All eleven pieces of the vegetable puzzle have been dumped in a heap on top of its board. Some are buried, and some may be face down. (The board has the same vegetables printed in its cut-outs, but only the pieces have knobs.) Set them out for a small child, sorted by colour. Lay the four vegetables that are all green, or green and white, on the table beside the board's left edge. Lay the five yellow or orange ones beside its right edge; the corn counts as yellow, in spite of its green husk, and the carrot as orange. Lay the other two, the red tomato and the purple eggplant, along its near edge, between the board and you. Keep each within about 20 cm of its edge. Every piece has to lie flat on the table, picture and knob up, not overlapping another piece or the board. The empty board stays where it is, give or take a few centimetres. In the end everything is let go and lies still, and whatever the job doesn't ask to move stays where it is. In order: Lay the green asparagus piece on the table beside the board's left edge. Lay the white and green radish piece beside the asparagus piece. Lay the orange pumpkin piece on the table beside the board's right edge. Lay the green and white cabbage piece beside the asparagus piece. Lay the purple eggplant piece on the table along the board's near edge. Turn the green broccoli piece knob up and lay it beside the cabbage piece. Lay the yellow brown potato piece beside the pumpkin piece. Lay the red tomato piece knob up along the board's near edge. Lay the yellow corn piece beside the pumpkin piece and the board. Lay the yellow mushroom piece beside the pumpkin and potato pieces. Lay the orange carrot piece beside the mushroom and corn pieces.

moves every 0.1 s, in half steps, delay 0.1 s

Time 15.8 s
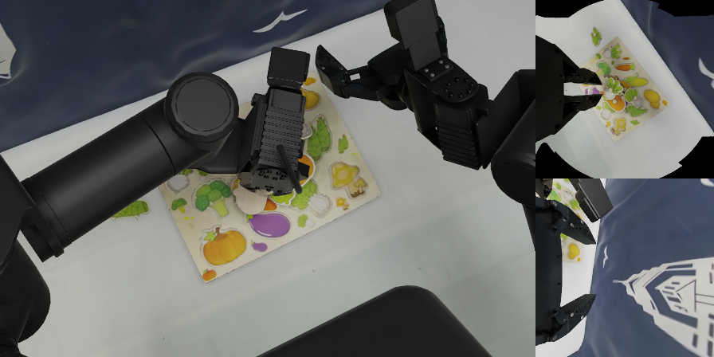C577 R528723353460560570586499550108e594714254 L499755305495600499599505485025e438671263

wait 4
L500504506
L502508513
L503522526
L503534534499500504500e543480525
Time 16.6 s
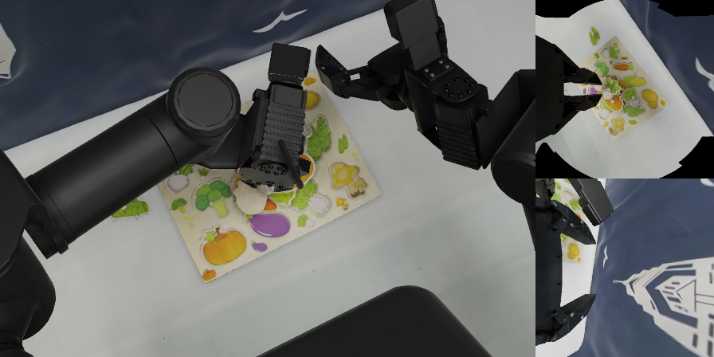C577 R528723353460560570586499550108e594714254 L500756308495600499599505485025e440671265

L499538525e538482521
L493534517
L492530506
L499524498
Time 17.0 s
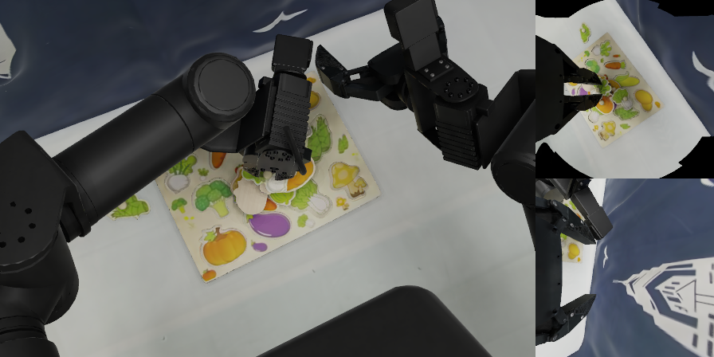C577 R528723353460560570586499550108e594714254 L500762312494600499599506485025e446669268

L499514496
L501508496
L501504498
L501502496
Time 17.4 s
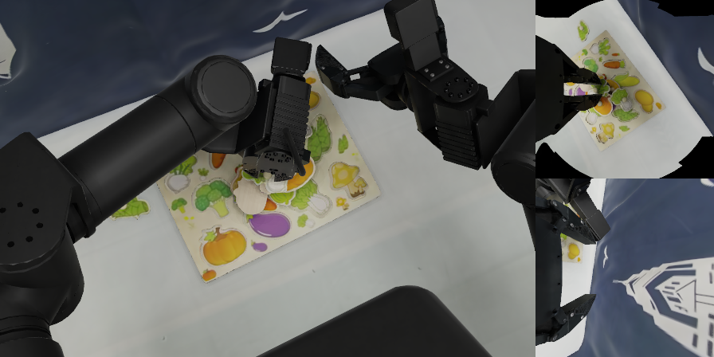C577 R528723353460560570586499550108e594714254 L500764313493600499599506485025e447670268

L499502496
L499504498
hold
hold
hold
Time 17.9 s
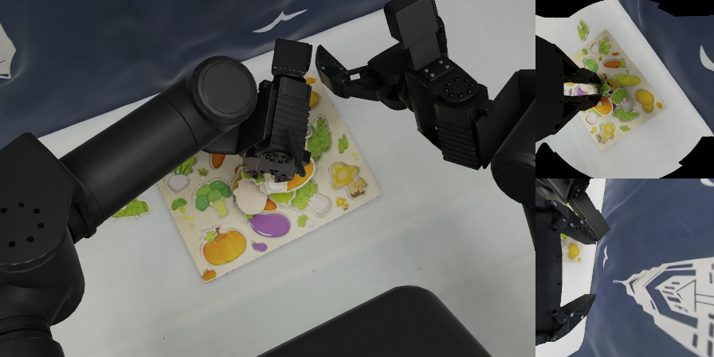C577 R528723353460560570586499550108e594714254 L500764312493600499599506485025e447670268

hold
L500500500500500500475
L500500500500500500475
L500500500500500500483
L500500500500500500488
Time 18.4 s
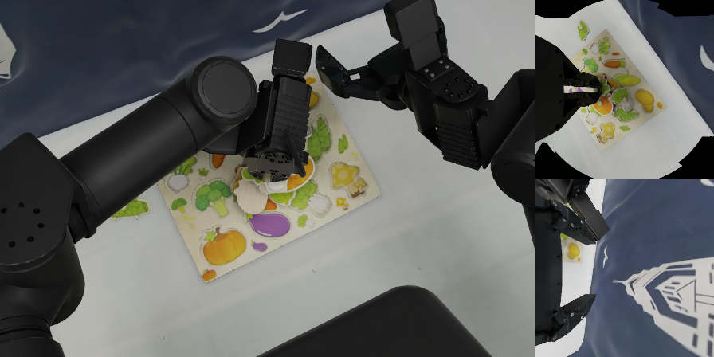C577 R528723353460560570586499550108e594714254 L500764312493600499599506485012e447670268

L500500500500500500488
L500500500500500500488
L500488500
L500476500
L484452489
L468434480
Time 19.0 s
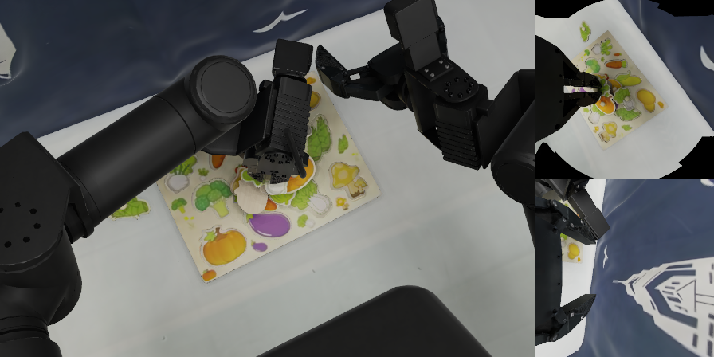C577 R528723353460560570586499550108e594714254 L499761310493600498599506484012e442669266

L436458456503500497490
L413486435504500495490
L398506420502500494490e384486427
L405508418500500494490e396484420
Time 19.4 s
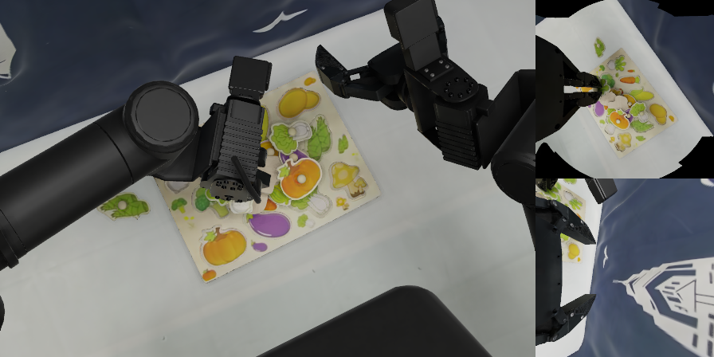C577 R528723353460560570586499550108e594714254 L483756299496600499599503485012e424666256

L398508420501500496490
L399508419
L410528422499500496490
L421546429
